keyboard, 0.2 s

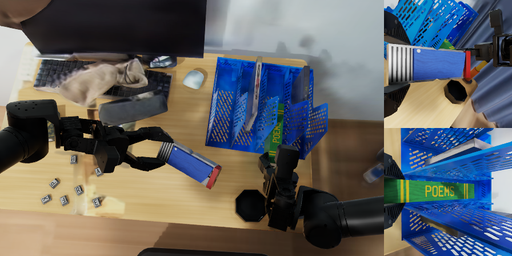R 240 975 253, 10 76 64, 99 -1 -15, 34. L -70 877 250, 84 53 6, -35 64 -68, 64. Camera 1071, 0 94 34, 100 0 0

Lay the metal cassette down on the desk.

R> d1 f5 w7 x34 L> x41
